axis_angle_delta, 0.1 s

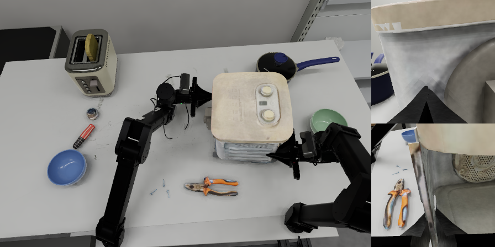R 210 -229 128, 18 93 -32, 97 -22 -10, 5. L 456 -76 123, -15 -98 10, -99 14 -10, 0. Camera -41 53 857, 47 -2 -88, -7 -100 -2

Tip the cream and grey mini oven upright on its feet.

right position: 1.0 -1.2 -1.2; rotation: 0.01 -0.99 -0.13 6.6; gripper: 0.0
left position: 0.1 -0.8 0.2; rotation: 0.14 0.99 0.06 0.5
